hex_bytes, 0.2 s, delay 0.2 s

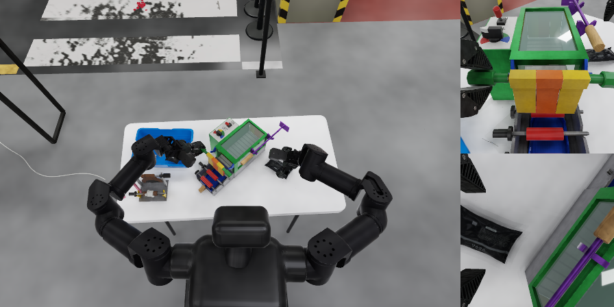R 242 1257 609, -22 94 28, 20 -23 95, 99. L -155 1181 660, 53 72 45, -53 69 -50, 24. Camera 1377, -1 88 47, 100 1 0

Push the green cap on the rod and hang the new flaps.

7AF85F8448177CB9D30008008068068067FA7FFEC6
